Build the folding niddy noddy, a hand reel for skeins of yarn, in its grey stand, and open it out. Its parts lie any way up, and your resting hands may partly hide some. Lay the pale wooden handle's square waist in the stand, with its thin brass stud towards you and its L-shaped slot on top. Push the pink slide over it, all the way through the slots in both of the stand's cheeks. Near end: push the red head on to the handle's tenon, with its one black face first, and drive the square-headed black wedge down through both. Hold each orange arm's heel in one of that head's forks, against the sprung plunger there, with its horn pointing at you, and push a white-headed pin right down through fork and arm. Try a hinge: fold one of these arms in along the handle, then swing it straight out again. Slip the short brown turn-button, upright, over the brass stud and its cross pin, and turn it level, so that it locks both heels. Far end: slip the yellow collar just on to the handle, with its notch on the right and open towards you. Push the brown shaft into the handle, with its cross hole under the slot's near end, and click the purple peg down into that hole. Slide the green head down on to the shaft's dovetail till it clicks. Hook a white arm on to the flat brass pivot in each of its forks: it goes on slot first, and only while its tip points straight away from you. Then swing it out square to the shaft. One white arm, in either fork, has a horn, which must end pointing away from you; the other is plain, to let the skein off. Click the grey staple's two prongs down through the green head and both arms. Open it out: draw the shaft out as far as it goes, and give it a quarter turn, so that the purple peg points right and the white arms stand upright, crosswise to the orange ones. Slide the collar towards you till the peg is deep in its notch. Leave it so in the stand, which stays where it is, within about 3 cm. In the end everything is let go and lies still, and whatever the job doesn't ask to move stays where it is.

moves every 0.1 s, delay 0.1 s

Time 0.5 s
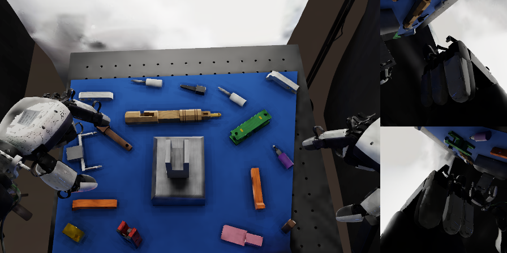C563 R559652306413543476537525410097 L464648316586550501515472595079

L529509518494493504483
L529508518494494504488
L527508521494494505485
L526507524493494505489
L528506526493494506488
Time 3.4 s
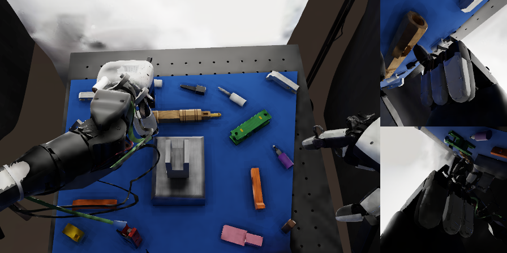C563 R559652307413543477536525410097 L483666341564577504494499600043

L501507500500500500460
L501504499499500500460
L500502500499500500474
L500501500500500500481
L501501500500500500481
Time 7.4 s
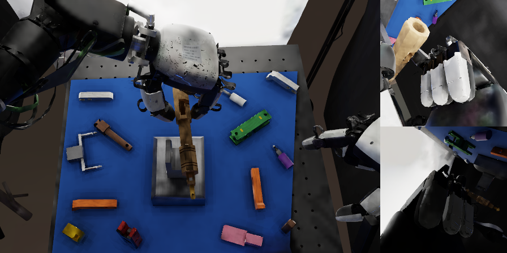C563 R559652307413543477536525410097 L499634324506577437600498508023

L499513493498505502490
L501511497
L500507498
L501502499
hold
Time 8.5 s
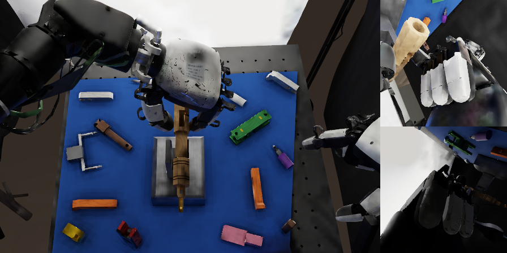C563 R559652307413543477536525410097 L499638322499582442600501499023

L499507498
L500505501
L500504502500501500490
L499505503499501501490
L499506503497500501490
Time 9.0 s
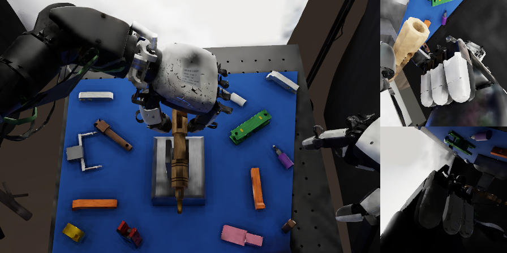C563 R559652307413543477536525410097 L499639322500582443600499500023

L499507503496500501490
L499508503496499501490
L499510503496500501490
L499512503497500501490
L499510503
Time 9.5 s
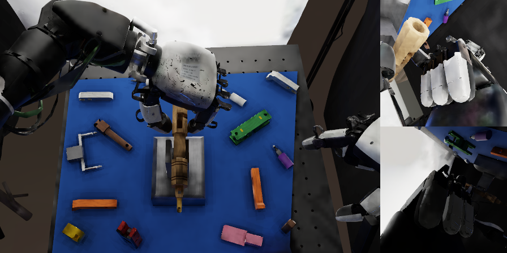C563 R559652307413543477536525410097 L499640322501578437600498499023

L499509502
L499509502
L499509502
L499509502
L499509502
L499508502
L499508502
L499508502
L499508502
L499508502
L499508502
L499508502
L498502501
L497497500500500502490
L497493500
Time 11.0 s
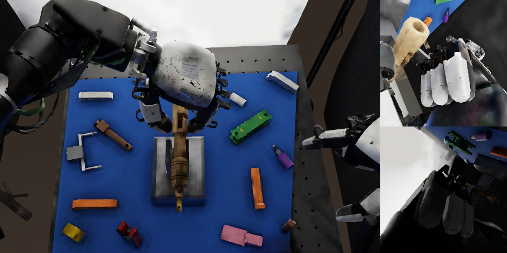C563 R559652307413543477536525410097 L499640322501577436600498499023

L497490498
L498492498
L499495498
L499496499
L500497498
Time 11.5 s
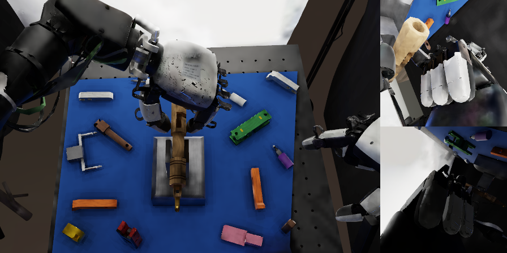C563 R559652307413543477536525410097 L498640322499578437600501499023

L500497499
L500497498
L499497499
L499498500
hold
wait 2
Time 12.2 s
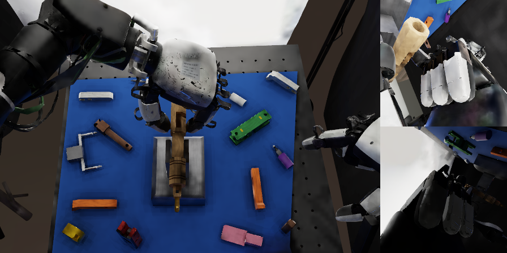C563 R559652307413543477536525410097 L498639321499577437600500499023

hold
L500500500503500500490
L500500500506499500490
L500500498507499500490
L498500498507500500490
L498504498504500500490
L498507499
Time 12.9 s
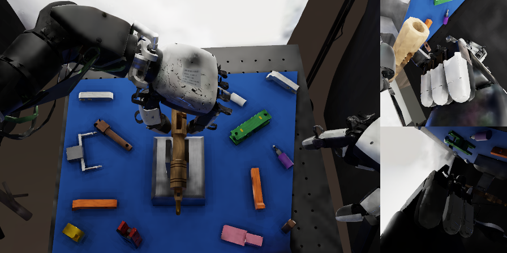C563 R559652307413543477536525410097 L498639321499582443600500499023

L499507501
L500505502
L500505503499501500490
L499506504498500501490
L499507503497500501490
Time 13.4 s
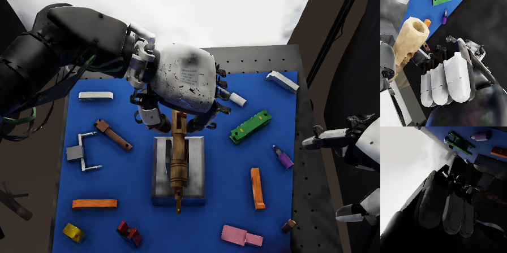C563 R559652307413543477536525410097 L498639321501582442600498500023

L499508503496500501490
L500510503496500501490
L500512503497500502490
L499511503
L499510502
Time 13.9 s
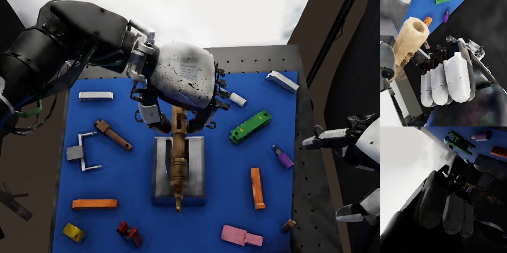C563 R559652307413543477536525410097 L498640322502577436600497500023

L499509502
L499509502
L499509502
L499509502
L499509501
L498509501
L498509502
L498508502
L498508501
L499508501
L499508502
L498508502
L498508501
L499508501
L498502501
L496497500
L497493499500500502490
L497490498
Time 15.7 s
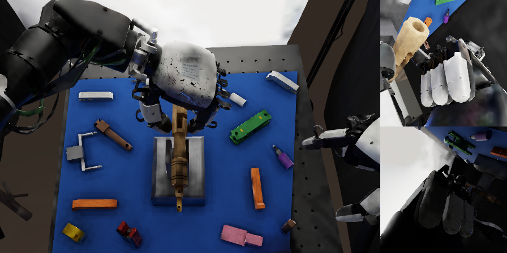C563 R559652307413543477536525410097 L498640322501577437600499500023

L498491498
L499493498
L500494498
L501494498
L501494498
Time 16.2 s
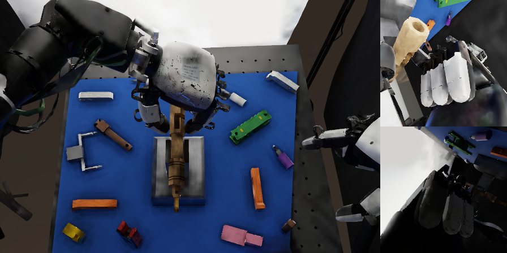C563 R559652307413543477536525410097 L497640322498578437600502500023

L500494498
L500495499
L500497499
hold
hold
hold
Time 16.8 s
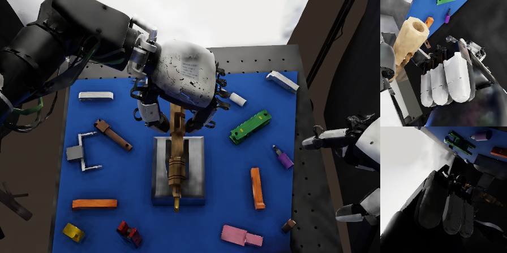C563 R559652307413543477536525410097 L498639321499577437600500500023

hold
L501500500503500500490
L501500500506500500490
L500500499507500501490
L499500499507499501490
L499503499505499500490
L499506499
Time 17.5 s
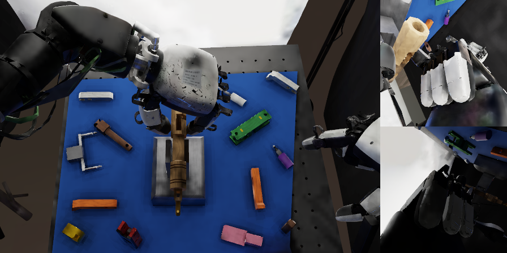C563 R559652307413543477536525410097 L498639321499582443600501499023

L499506501
L500505503500501501490
L500505504499501501490
L500506504498500501490
L500507503496500501490
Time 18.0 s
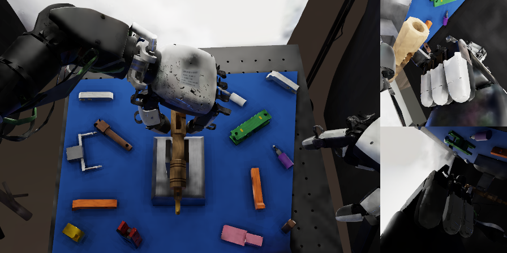C563 R559652307413543477536525410097 L498640321500582443600500500023

L501507502495500500490
L501508502496500500490
L501509502496500500490
L501507502
L501505502
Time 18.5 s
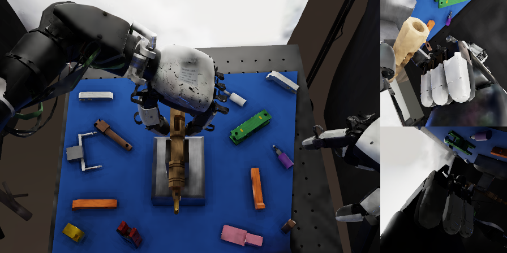C563 R559652307413543477536525410097 L497642322500578437600500499023

L501503502
L501502502
L502502502
L501502502
L501501501
L501501501
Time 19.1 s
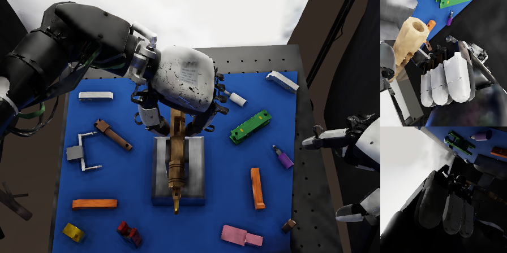C563 R559652307413543477536525410097 L497643321500577436600500499023

L501501502
L501501502
hold
L499505500
L497509500501499501490
L497513501
L499512501
L499510500
L499509500
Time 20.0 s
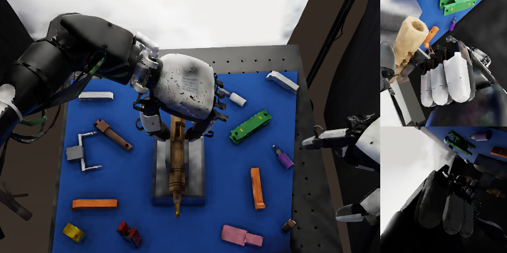C563 R559652307413543477536525410097 L497648321499578437600501499023

L499504501
L499504501
L501502500499500500519
L503500500500500500519
L502500500500499501515
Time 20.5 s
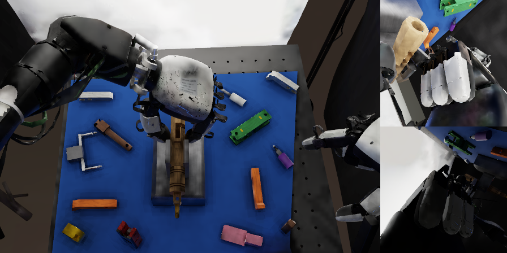C563 R559652307413543477536525410097 L498649322500578438600500500025

L501497495497500500508
L498496494497501499506
L497496494497502500505
L497496494497501500505
L498496494497501499500
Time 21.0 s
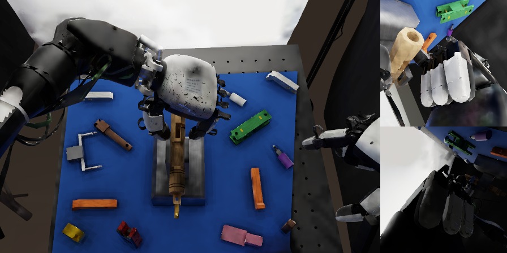C563 R559652307413543477536525410097 L499650323500579439600501501031

L498498496
L498498498
L499499499
hold
hold
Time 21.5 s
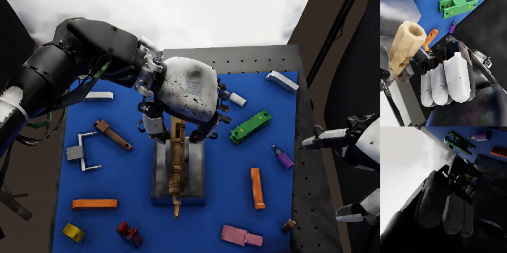C563 R559652307413543477536525410097 L499649322499578438600501499032

hold
L498486500
L496473500
L502465497499494503500
L509465492498489507500
L516478486500483510500
L520489481501478511500
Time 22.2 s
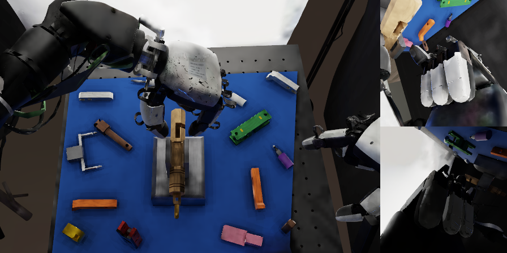C563 R559652307413543477536525410097 L499637319502574433599509513032

L520497479504478509500
L518501479506481507500
L518504479507484504500
L518508478507486503500
L518510476507488502500
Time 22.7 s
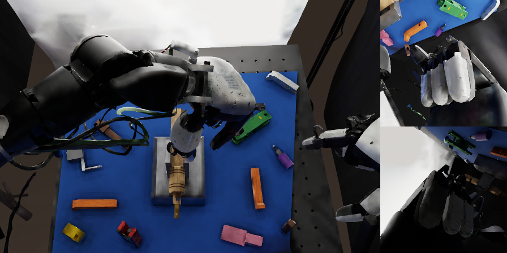C563 R559652307413543477536525410097 L509637311518577438584521551032

L517513474507490502500
L517516473506491502500
L516519472506491502500
L516521473506489501500
L516523472506487501500
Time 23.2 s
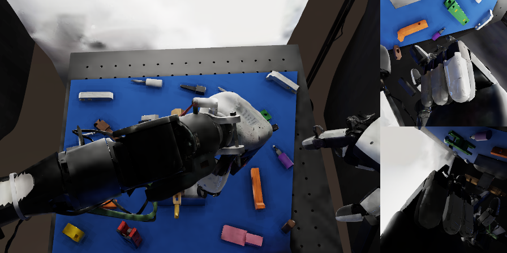C563 R559652307413543477536525410097 L516643301532582452566516573032

L520523471506483497500
L523522471507480494500
L524520467505481492500
L525519464504482490500
L519518467501488492500
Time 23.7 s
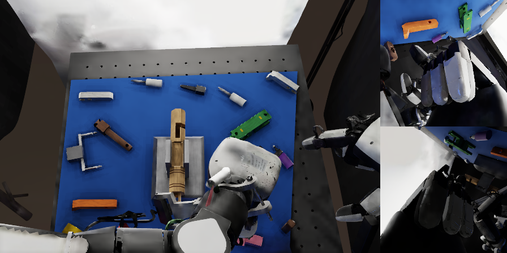C563 R559652307413543477536525410097 L526653290556579477536502593032

L513518472499493495500
L508511484499497498500
L503505493
L502500497
L501499500
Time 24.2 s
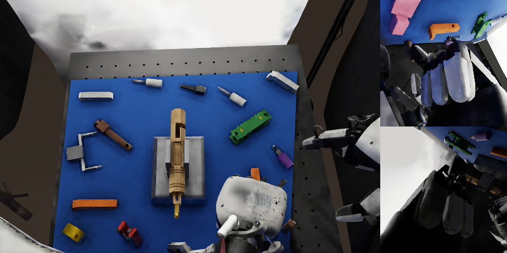C563 R559652307413543477536525410097 L531659281563576482526501597032

hold
hold
L500508502501501500496
L500517504
L500521504
L499521501500501501500
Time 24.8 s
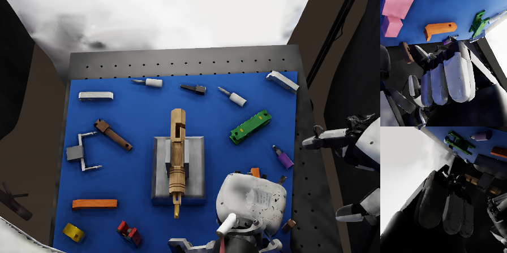C563 R559652307413543477536525410097 L531661283563576484526499596032

L500516501
L501513500
L500508499499500500469
L501504499499500500469
L501501499500500500482
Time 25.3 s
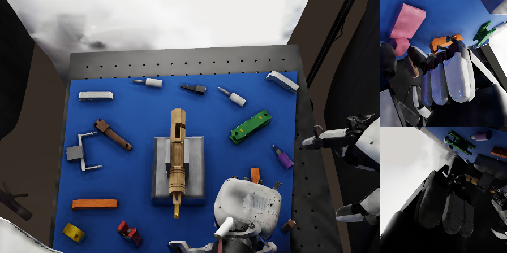C563 R559652307413543477536525410097 L530667284563576483527499596018

L501501499500500500490
L500501499500500500490
L500501499500501500490
L499488501
L497476502500499501490
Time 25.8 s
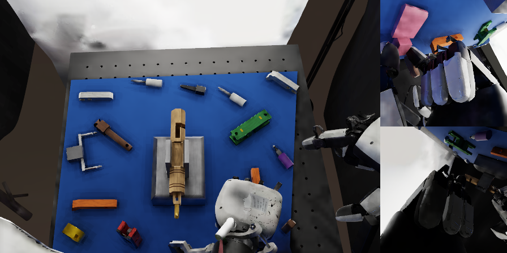C563 R559652307413543477536525410097 L531667283562576483527499596014

L499471501
L500472503
L500484501
L499493501
L499498501
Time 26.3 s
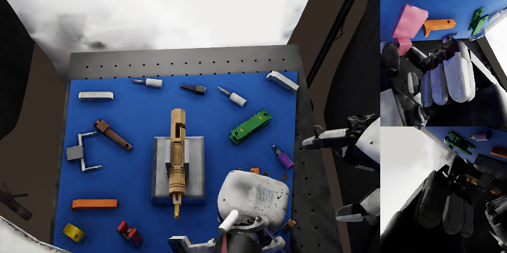C563 R559652307413543477536525410097 L531658284563576483527499596014

hold
hold
hold
L497495510500498500490
L496490521499496501490
L492480538500491500490
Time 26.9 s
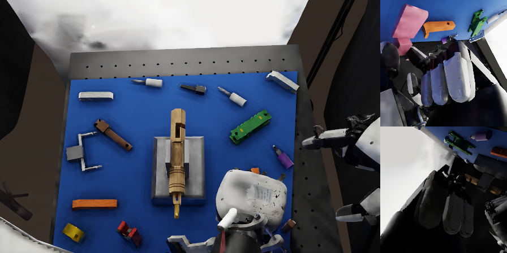C563 R559652307413543477536525410097 L530657284562576483526501597014

L489472551501487500490
L488470556502485500490
L491471557502485499490
L489477546502488499490
L487481536501490499490
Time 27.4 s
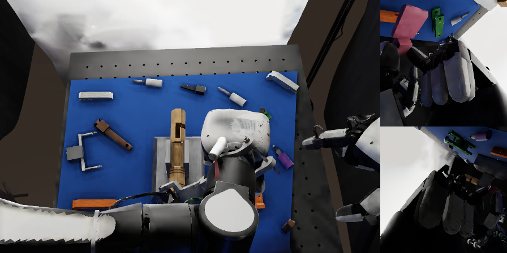C563 R559652307413543477536525410097 L525645306564577496506500600014

L485490518500495499490
L484497506
L488500502
L495500500
hold
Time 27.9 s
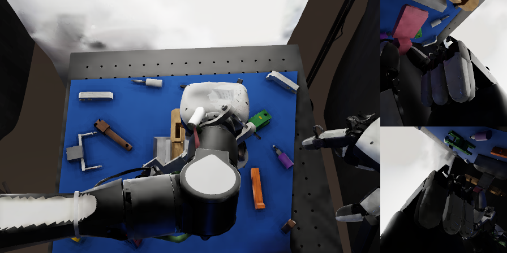C563 R559652307413543477536525410097 L519641313565576501499499600014

hold
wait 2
L499501500499500500490
L497503500
L497502500
L498501501
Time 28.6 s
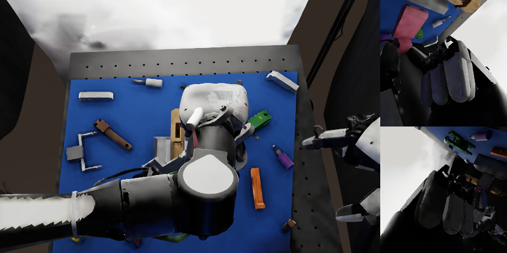C563 R559652307413543477536525410097 L519642313565576500500500600014

L497500500
L495500500
L494500501
L494499501
L492499501
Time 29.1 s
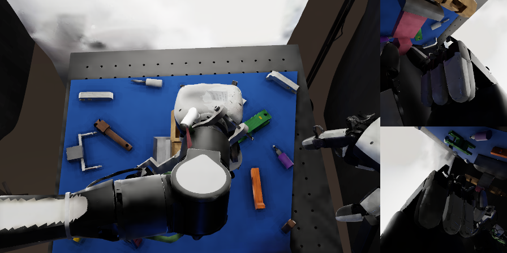C563 R559652307413543477536525410097 L517642313565576500500500600014

L491500502
L493500502
L496500502
L497500501
L498500501
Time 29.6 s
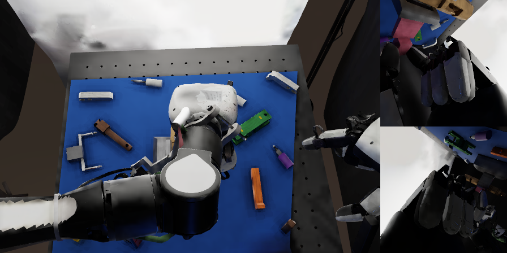C563 R559652307413543477536525410097 L515642313566575499501501600014

L497500501
L497500501
L498500501
L498500501
L498500501
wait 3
L497500501500500498490
L494500501499501495490
L488500501500501497490
L483501502
L479502502
L475502503
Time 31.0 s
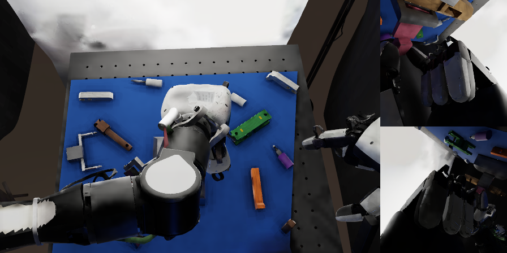C563 R559652307413543477536525410097 L514641312570572497504501600014

L475502505
L472503506500497503490
L473503507500496504490
L475503507500495505490
L476503508501494506490
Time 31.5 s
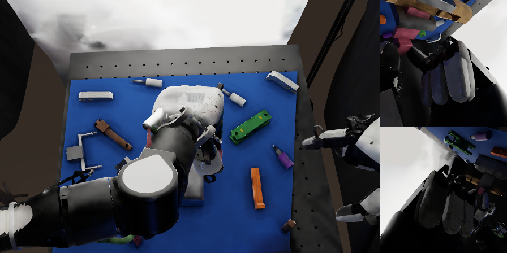C563 R559652307413543477536525410097 L512641311572569493509501600014

L477503508501494506490
L482501506501494505519
L487500504501494505519
L487500505501494505515
L501500500500499500508
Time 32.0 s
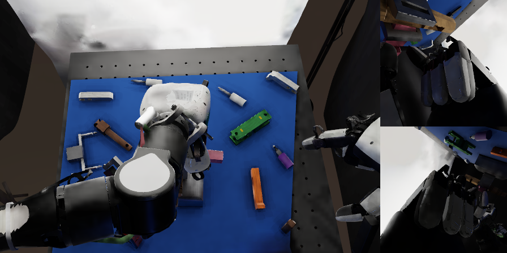C563 R559652307413543477536525410097 L506641313568573499501501600019

L506499497500502499506
L507499497500502499505
L507499497500502499505
L507500497
L505500498
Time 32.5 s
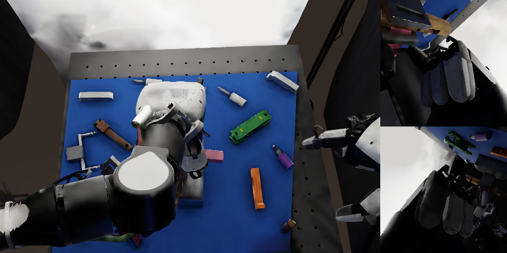C563 R559652307413543477536525410097 L505641313568574500500501600022

L503500499
L502499499
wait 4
L502494500500500502505
L503488501500500504505
L506488501503501513506
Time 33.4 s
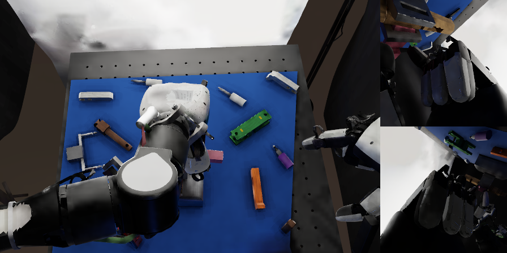C563 R559652307413543477536525410097 L506641312566575498502501600023

L506492501505502521506
L512494498504502525508
L518493496504501526508
L521491496503501523507
L521491495502501520506
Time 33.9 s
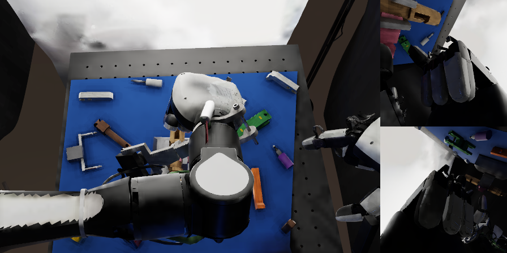C563 R559652307413543477536525410097 L508637313532595501504497600027

L516494495501501514505
L512497495501500510500
L506499497501500506500
L502500500
hold
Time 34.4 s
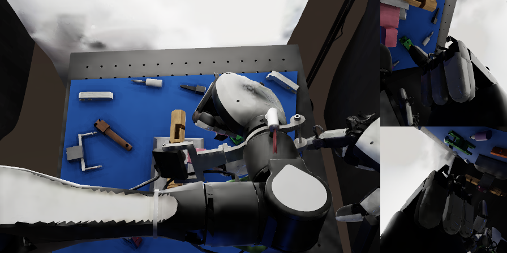C563 R559652307413543477536525410097 L514634311513599503507496600028

hold
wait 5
L499509499498501497500
L498518499496502495500
L496520499497502496496
L497517499498502497500
